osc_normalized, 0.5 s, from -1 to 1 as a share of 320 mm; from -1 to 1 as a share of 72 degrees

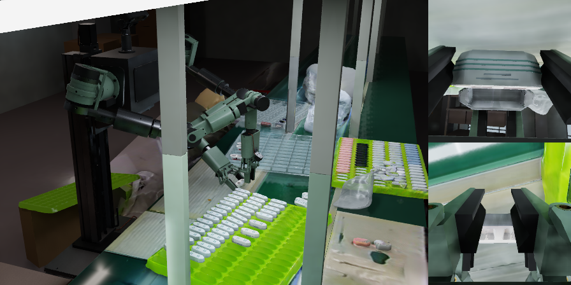R 476 10 57, 1 0 -100, -24 -97 0, 21. L 432 20 12, 78 -19 -60, 24 97 0, 62. Camera 938 -1677 846, -32 88 -34, 94 34 0

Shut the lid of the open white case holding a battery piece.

[-0.092, 0.027, 0.002, 0.001, 0.000, -0.001, 0.37, 0.000, 0.000, 0.000, 0.000, 0.000, 0.000, -0.55]
